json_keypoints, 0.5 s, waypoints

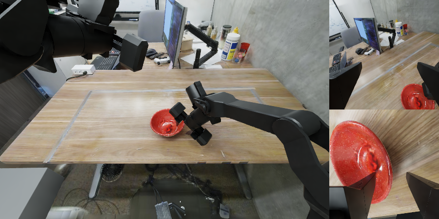R 419 -47 61, 28 34 -90, -59 -68 -44, 46. L 439 119 422, 86 -40 -32, -48 -84 -25, 86. Camera 76 27 544, 69 0 -72, -1 -100 -1
{"right": {"points": [385.9, -88.3, 168.8, 438.4, -24.9, 75.5, 399.3, -69.8, 46.4]}, "left": {"points": [335.6, 167.2, 459.8, 413.0, 74.5, 408.5, 464.3, 163.5, 434.6]}}

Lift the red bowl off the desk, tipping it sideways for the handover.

{"right": {"points": [390.8, -83.2, 154.5, 444.0, -19.3, 61.6, 403.9, -65.1, 31.8]}, "left": {"points": [335.6, 167.2, 459.9, 413.0, 74.5, 408.6, 464.3, 163.6, 434.7]}}
